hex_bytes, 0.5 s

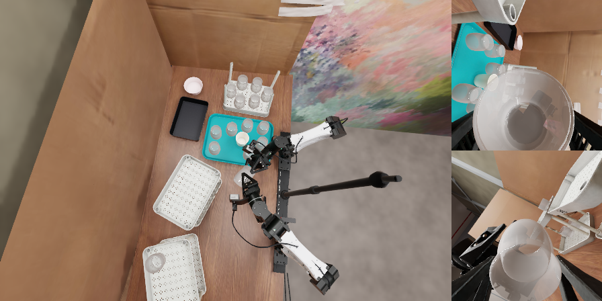R 107 997 179, -70 -20 -69, -42 89 16, 60. L 85 988 142, -37 29 88, -10 -96 27, 79. Camera 1310, 0 96 27, 100 0 0

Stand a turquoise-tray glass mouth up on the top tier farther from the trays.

7EC8038017FD7F88048B57FA8017FD7F77FD8046D0
